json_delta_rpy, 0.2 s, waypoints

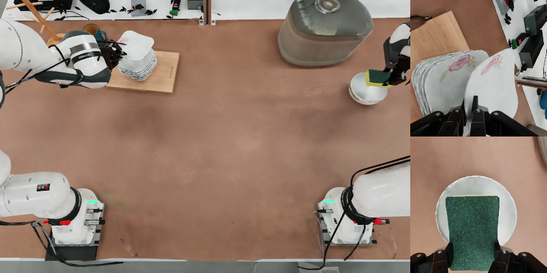R 511 -750 142, 0 0 -100, 99 -16 0, 54. L 630 377 163, 62 -40 -67, 53 -42 74, 10. Camera -92 7 1032, 36 1 -93, 0 -100 -1

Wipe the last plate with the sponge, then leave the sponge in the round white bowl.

{"right": {"position": {"x": -0.4, "y": -0.2, "z": 0.8}, "rotation": {"roll": 0.0, "pitch": 0.3, "yaw": 0.0}, "grip": 0.15}, "left": {"position": {"x": -3.2, "y": -1.5, "z": -25.8}, "rotation": {"roll": -0.2, "pitch": 0.1, "yaw": -0.3}, "grip": 0.00}}
